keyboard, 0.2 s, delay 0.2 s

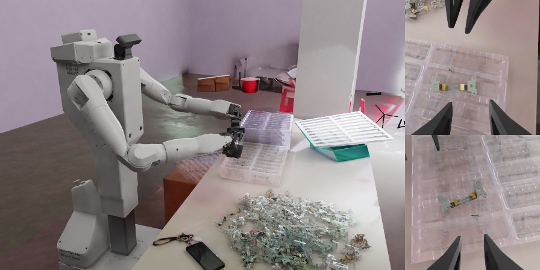R 188 767 1776, 36 66 66, 88 0 -48, 23. L 186 748 1902, -8 69 -72, -99 1 11, 37. Base. Camera 912, 0 34 94, 100 0 0

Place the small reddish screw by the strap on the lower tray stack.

esc
